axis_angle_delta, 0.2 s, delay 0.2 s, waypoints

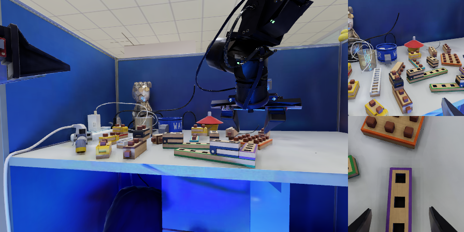R 332 -205 74, 58 -28 -77, -46 -89 -2, 54. L 217 190 193, 85 -53 1, -53 -85 0, 88. Camera -54 -23 124, 100 1 -4, 1 -100 -1

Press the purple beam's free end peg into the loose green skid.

right position: 0.7 0.0 -0.9; rotation: -0.73 -0.36 -0.58 2.2
left position: 0.0 0.0 0.0
